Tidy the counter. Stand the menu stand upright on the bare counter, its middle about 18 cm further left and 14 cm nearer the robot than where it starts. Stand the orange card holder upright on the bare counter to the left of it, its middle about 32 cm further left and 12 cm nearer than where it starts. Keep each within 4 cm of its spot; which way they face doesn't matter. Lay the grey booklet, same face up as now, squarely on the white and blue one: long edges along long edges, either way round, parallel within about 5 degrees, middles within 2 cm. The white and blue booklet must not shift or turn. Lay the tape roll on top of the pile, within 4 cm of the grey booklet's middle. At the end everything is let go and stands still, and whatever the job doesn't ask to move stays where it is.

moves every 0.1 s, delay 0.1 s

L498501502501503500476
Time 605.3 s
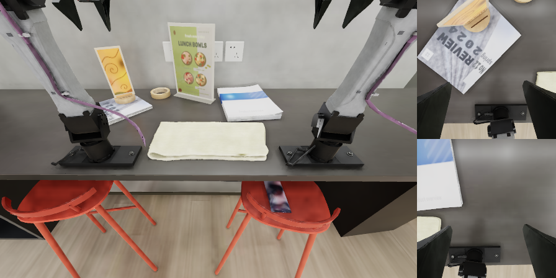C539 R595511401501587549600498500087 L411512402499588547600502498087

L496503504501505499476
L491506508503512498487
L486508512506518498500
L485510515507524497500
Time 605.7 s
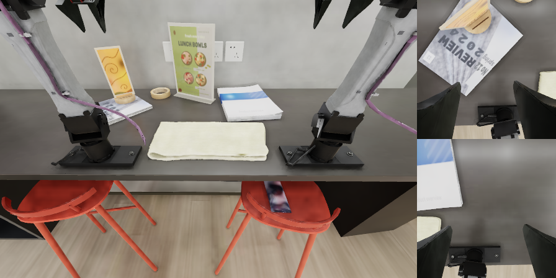C539 R595511401501587549600498500087 L409513403502588548600501494064

L487510516507528497500
L488510518508530496500
L488510519509532496500
L488509519511531496500
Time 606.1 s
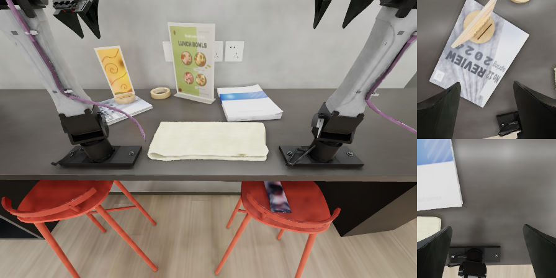C539 R595511401501587549600498500087 L401518407515586549596498473064

L491506518511529496500
L495501514511524497500
L496497514511521498500
L495492513511518499500
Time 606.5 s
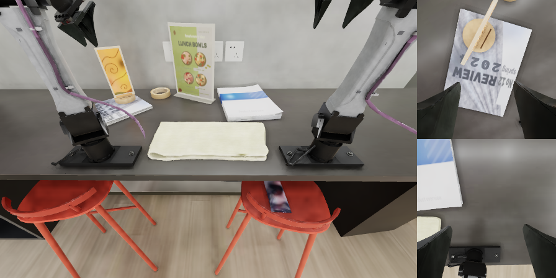C539 R595511401501587549600498500087 L397524411530583547588495453064

L495491512511515499500
L494492512510513499500
L495491510509511499500
L495491511509510499500
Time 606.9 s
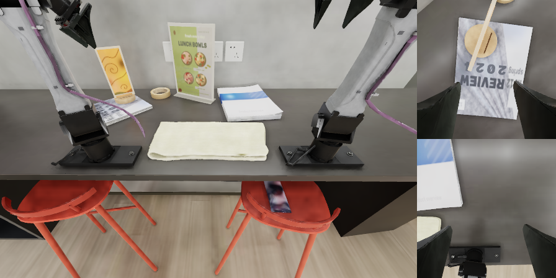C539 R595511401501587549600498500087 L395525413539580545579495439064

L495492510509510499500
L496492509508508499500
L497491508508505499500
L499490507507503500500
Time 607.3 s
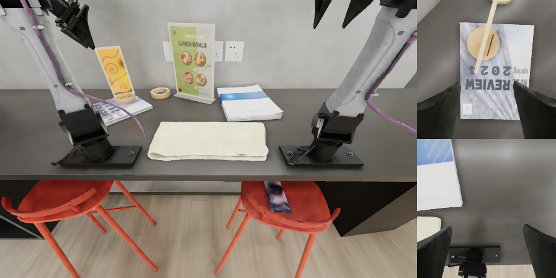C539 R595511401501587549600498500087 L393526415544578544574496433064

L500489505506502500500
L499489505506502499500
L499490505506501499500
L500492504504501499500
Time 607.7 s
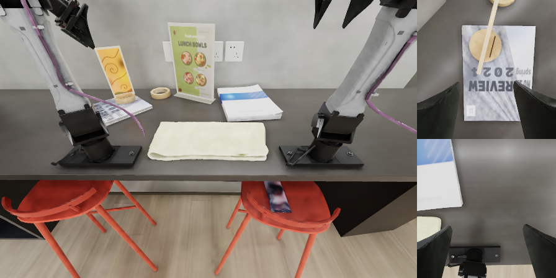C539 R595511401501587549600498500087 L393525415544577545573498432064

L501496502
L500497502
hold
hold
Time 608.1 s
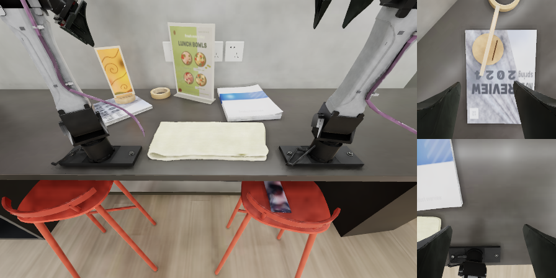C539 R595511401501587549600498500087 L393523416545575548573500431064

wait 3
L501503501
L503506503
L508513507
L514521509
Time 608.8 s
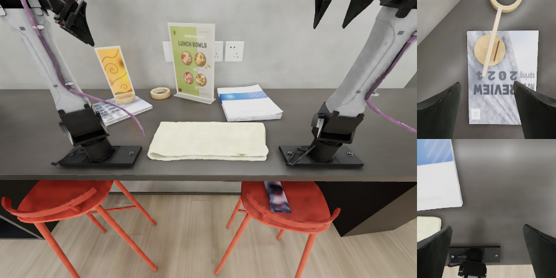C539 R595511401501587549600498500087 L393524418545575549573502431064

L520524508497498498500
L521520506497498499500
L518513501497497499500
L515509499498497500500
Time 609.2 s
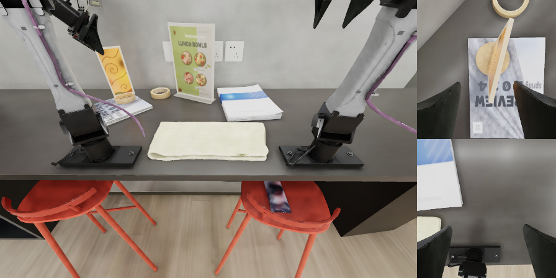C539 R595511401501587549600498500087 L395531423546574548572501431064

L513508499
L513507498
L512507497
L511506497
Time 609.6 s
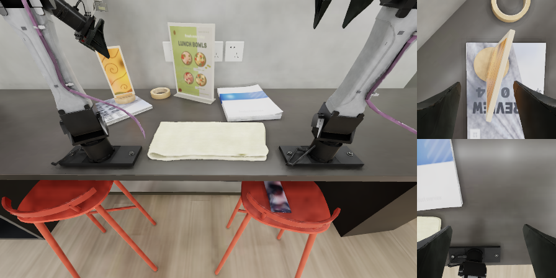C539 R595511401501587549600498500087 L398535425546574549573500432064

L509503496
L509503496
L509503497
L509504497
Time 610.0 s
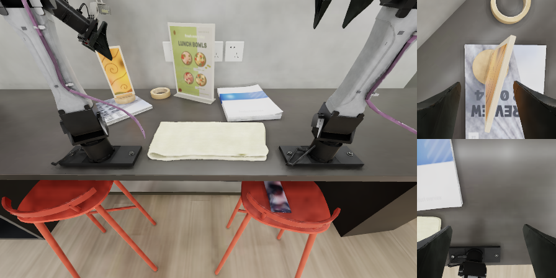C539 R595511401501587549600498500087 L400537426546574549573499432064

L508502496
L507500495
L506499495
L506499495
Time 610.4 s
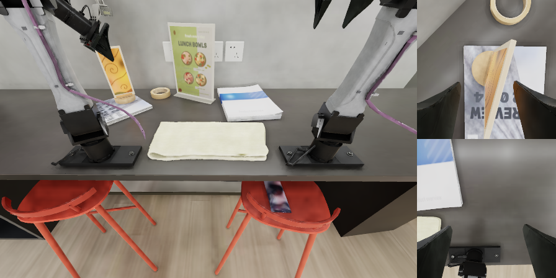C539 R595511401501587549600498500087 L400538426546575548573499432064

L506499495
L506499495
L504499496
L502499497
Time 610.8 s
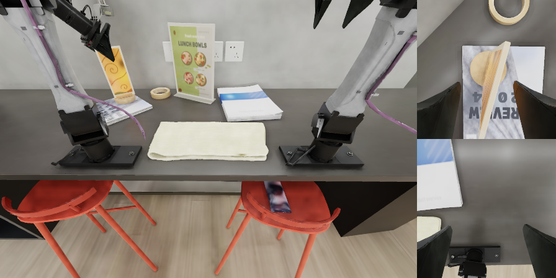C539 R595511401501587549600498500087 L401538426545575548573499432064

hold
hold
hold
hold
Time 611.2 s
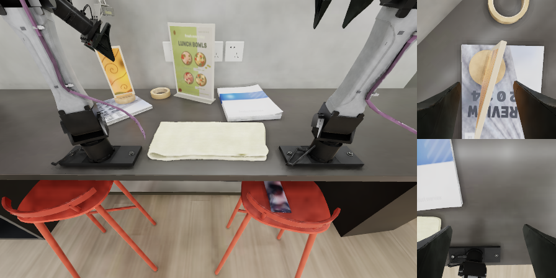C539 R595511401501587549600498500087 L402538425544575548574499433064

hold
L500500500500500500460
L500500500500500500460
L500500500500500500460
L500500500500500500476
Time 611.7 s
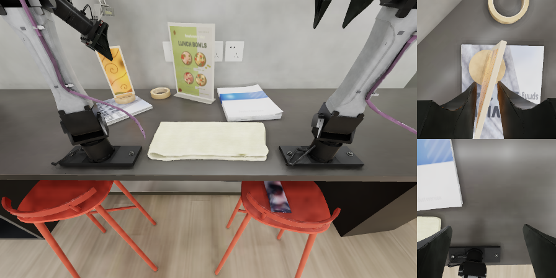C539 R595511401501587549600498500087 L402538425544576548574499433019

L500500500500500500487
hold
hold
hold
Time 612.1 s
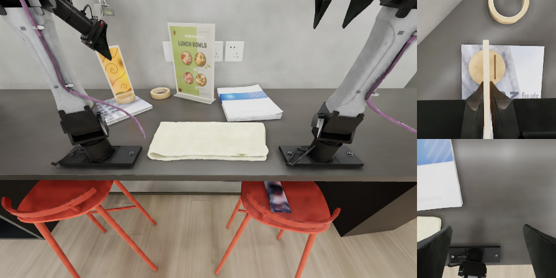C539 R595511401501587549600498500087 L402538425544576548574500433005

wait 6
L499494500
L498489499
L490482497501498500496
L482476498502495501496
L468478498504490501496
L458485495504486501496
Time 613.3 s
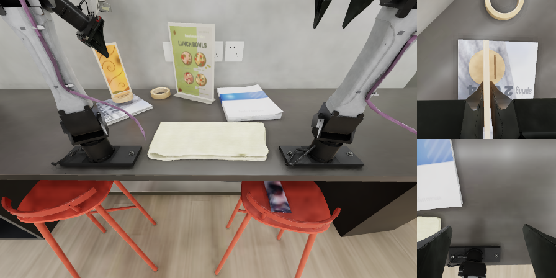C539 R595511401501587549600498500087 L400534422543576548576497435005

L463491494502487500496
L464492493502486500496
L463491492503484500496
L462492491503484500496
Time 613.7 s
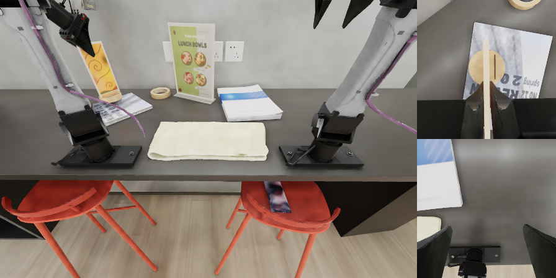C539 R595511401501587549600498500087 L388533419536577553584498446005

L460493489502483500496
L460494487502482500496
L462494488502483500496
L462495487502483500496
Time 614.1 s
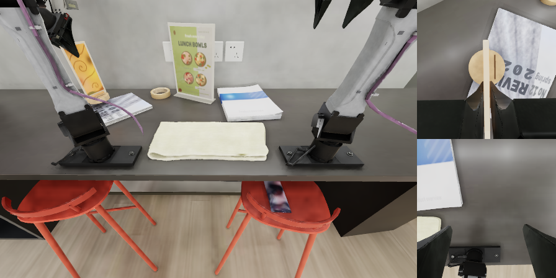C539 R595511401501587549600498500087 L377533415526576559592499460005

L461496486501482499496
L463496487501483499496
L461497486501482499496
L457497488502481500496
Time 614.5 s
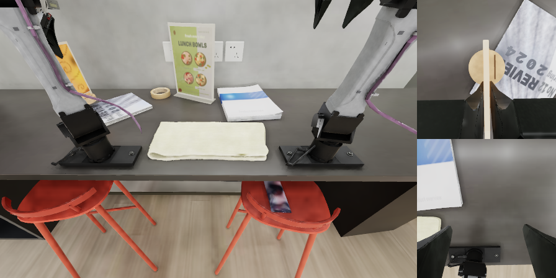C539 R595511401501587549600498500087 L364532409514576563598500479005

L458498489501482500496
L457500488501482499496
L454500489501482498496
L455498490501482499496
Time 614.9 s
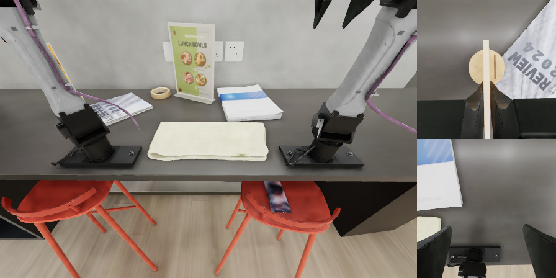C539 R595511401501587549600498500087 L355533405503576565600500495005

L454496489501482500496
L453496489502481500496
L454496489502482501496
L454498488501482500496
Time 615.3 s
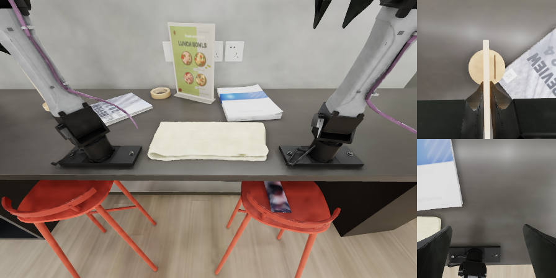C539 R595511401501587549600498500087 L341533400491576564599499515005

L457499488501483500496
L459499490501484501496
L466503491501487501496
L472505494501490501496
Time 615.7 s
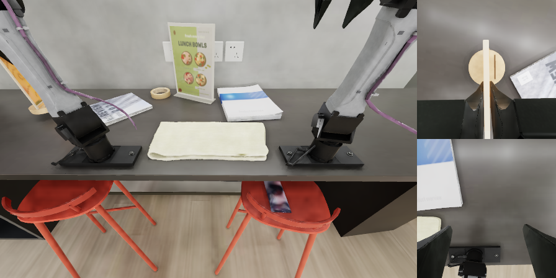C539 R595511401501587549600498500087 L330535396481577561595499530005

L477506495501492500496
L482509496501494500496
L485510497501496500496
L488512497501497499496
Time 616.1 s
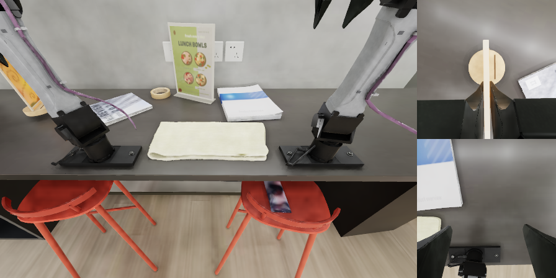C539 R595511401501587549600498500087 L326536395477576561593500536005

L492516496500497497496
L492515497500498498496
L492515497
L492515497
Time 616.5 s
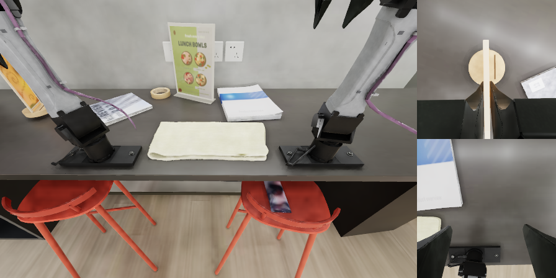C539 R595511401501587549600498500087 L324538395475575561593501536005

L492513497
L493510497
L493508498
L493509498
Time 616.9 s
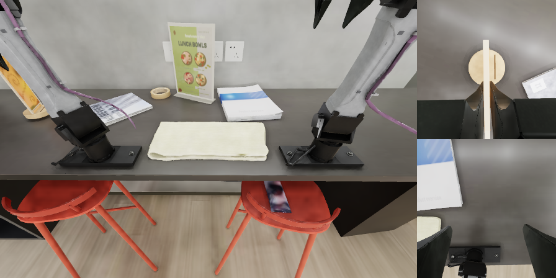C539 R595511401501587549600498500087 L324539395475576561593501537005

L493508498
L493508497
L495508498
L497504500
hold
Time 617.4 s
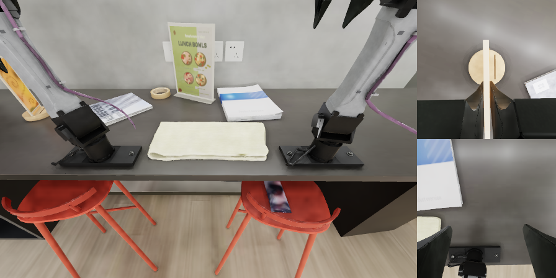C539 R595511401501587549600498500087 L322541394475576560593500538005

hold
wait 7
R492502499501499500500 L500496500501500501540
R485505498501498501500 L500491501502500502540
R472507496503497501500 L502489496501500502540
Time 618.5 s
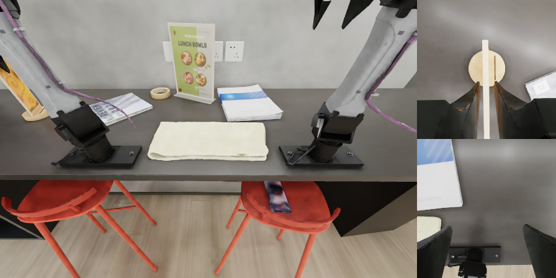C539 R594512401501587549600499501087 L322541394475575561593500538030

R463506493505497501500 L504488490500499502526
R463505491505498501500 L505486487500499502519
R464506491504499502500 L509482479500499502507
R464508492504499502500 L514477473
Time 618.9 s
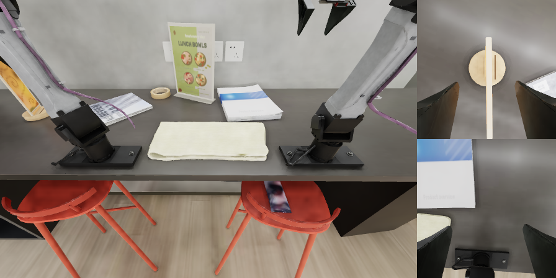C539 R582515400495586551600500509087 L322541393476575561592498539068

R462510492504499502500 L517471468500501504500
R476505493504501501500 L514472477500502506500
R477505494504502501500 L515474479500502506500
R472506495505501501500 L519478478499502504500
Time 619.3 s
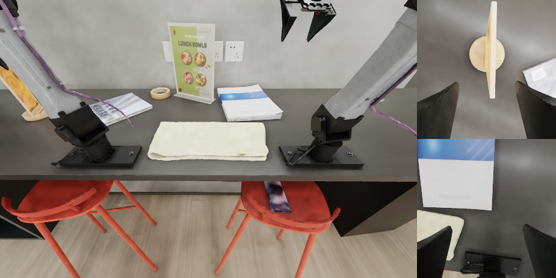C539 R570519398490584553599502515087 L324537385475575561592497540068

R464509493504499502500 L522478473498501503500
R477505494503502501500 L516478480498501505500
R477505495504502501500 L521483491497500504500
R472506496505501501500 L528491500495499501500
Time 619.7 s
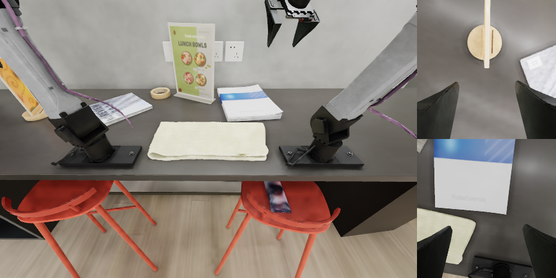C539 R559522397487583555598503519087 L328533379475576560591497541068

R465509494505499502500 L534495502493497499500
R478505495504502501500 L527494502494497500500
R479505496504502501500 L529497505492495499500
R474506497505501502500 L533501510490493497500
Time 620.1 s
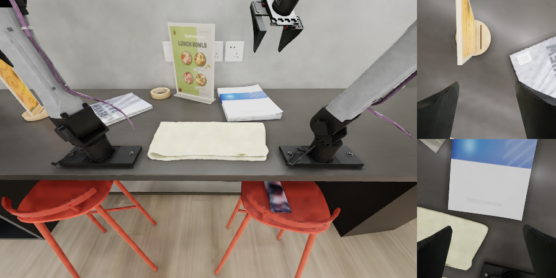C539 R548526395483581557597503524087 L336534382477579557591496541068

R466509496505499502500 L539505516489492495500
R477507497503501501500 L529501509491492497500
R476509498503501500500 L527503507490491498500
R471511498504501500500 L528506510489490497500
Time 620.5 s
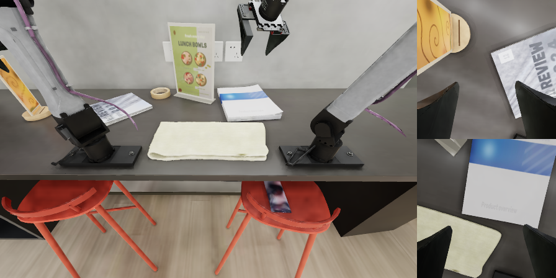C539 R537528393478578559596505529087 L345538389482585550590494544068

R464514497504499501500 L533510514488490496500
R477511498 L523505507491491498500
R477510498502501500500 L517513507490490497500
R471510499504500500500 L515520511488490495500
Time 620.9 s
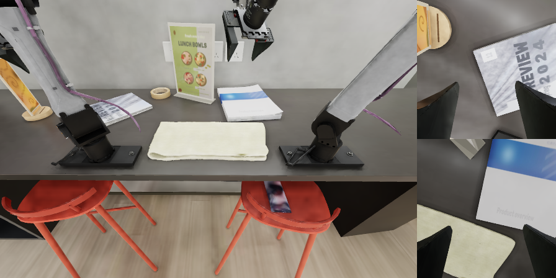C539 R527532392475576560594505533087 L354540396484589542587493549068

R463513497504498501500 L517529517485490493500
R476511498503500500500 L511520512488492496500
R478510498503500500500 L505513514490491499500
R472509499504500501500 L503510518491491500500
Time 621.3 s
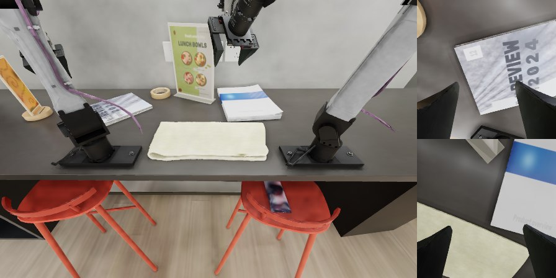C539 R517535391471574561593506537087 L360550401492595530583490554068

R464513497504498500500 L505516524490491499500
R475511498503500499500 L506514517491492499500
R475508499504500500500 L505514516491492499500
R470503500506500503500 L504514519490492499500
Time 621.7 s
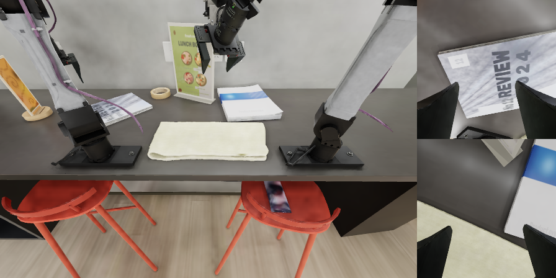C539 R506540389469573561591505541087 L363559408497598519578490561068

R463506498506498503500 L506520524489492498500
R471505499504499501500 L505517518490493499500
R470503499504499501500 L505516518491493499500
R463500500506498504500 L504514520491493499500
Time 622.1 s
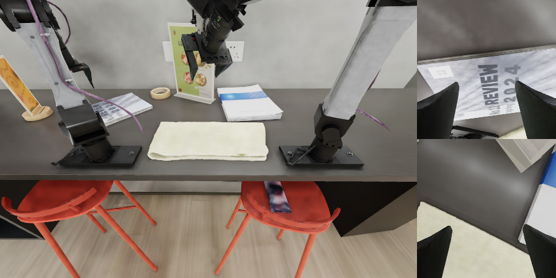C539 R496545388466571561589504545087 L366567415504600508574492567068

R455499499507497505500 L506519524490493498500
R469497500505499503500 L505514517492495500500
R469498501505499502500 L503509512494496502500
R463497501506498504500 L501502509495497503500
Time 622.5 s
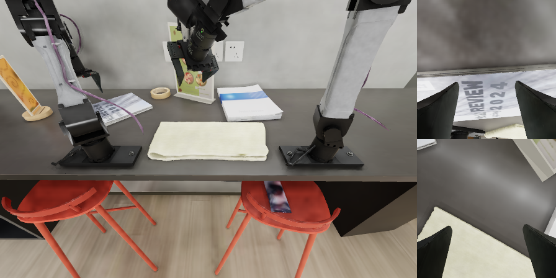C539 R486549386462569562587504549087 L369575422510599499569494572068

R455500499506497505500 L500502510495497502500
R469500498505498502500 L500503506495499503500
R470500499505498502500 L499500503497500503500
R463498500506497503500 L498495501498500504500
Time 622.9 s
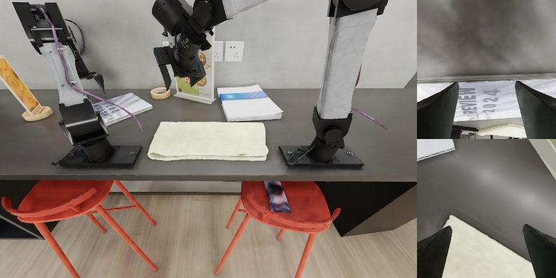C539 R475552385458566562585505552087 L370578424512599495566495575068

R455501499507496504500 L497492501499501505500
R469502498505497502500 L498493500499501504500
R470504498505497501500 L498493499498501504500
R464501499506497503500 L498494499499501504500
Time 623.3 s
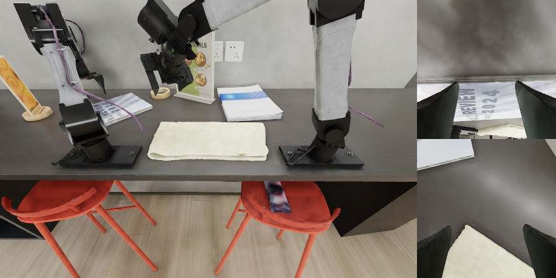C539 R465556384454564562583505556087 L370578424512599495566496575068

R455504498507496503500 L498496500499501503500
R469504497505497501500 L499497499
R469505498505497501500 L499497500
R464502499506497503500
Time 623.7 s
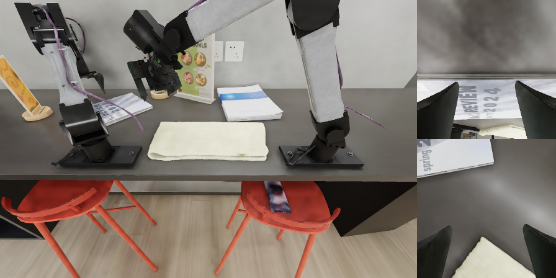C539 R454560383450561562580504560087 L370577424509599493567499574068

R456504497507496504500
R469504496505497502500
R470506496505497501500
R464504498505497503500
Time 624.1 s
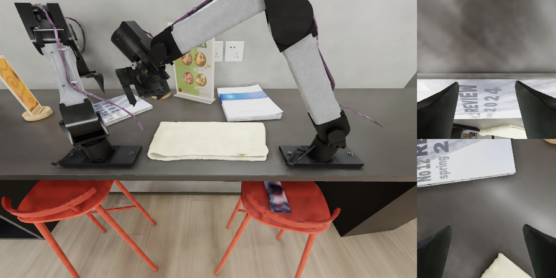C539 R443564382446558561577504564087 L369576424508599493567499574068

R457506497506496503500
R469506496505497502500
R472506495505497501500
R472502497505497502500
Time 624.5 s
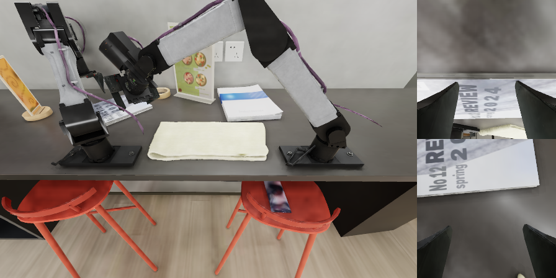C539 R433569381443555561574503567087 L369576424508599493567499574068

R471500498505497503500
R476503497504498502500
R480503496503498501500
R484501496503499501500
